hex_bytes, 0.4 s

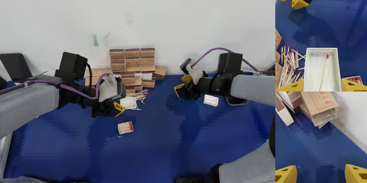R 176 564 331, -60 66 45, 62 3 79, 47. L -41 508 224, 81 58 7, 10 -1 -99, 31. Camera 604, 2 89 46, 100 -2 0

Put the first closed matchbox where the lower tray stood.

83F8158F378F88C8786ED800800800800800800BE0
